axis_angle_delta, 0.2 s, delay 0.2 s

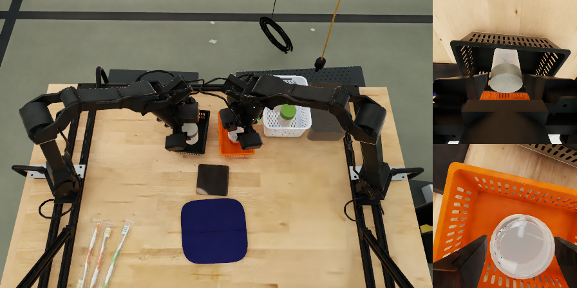R 174 -58 74, -7 28 -96, 97 25 0, 54. L 178 97 71, 0 -41 -91, 100 -1 0, 56. Camera -273 -2 1023, 39 1 -92, 1 -100 -1

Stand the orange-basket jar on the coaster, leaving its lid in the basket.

right position: 0.0 0.0 0.0; rotation: 0.58 -0.71 -0.40 0.1; gripper: 3.8
left position: -5.0 0.4 6.7; rotation: -0.78 -0.24 0.58 18.5; gripper: 6.4
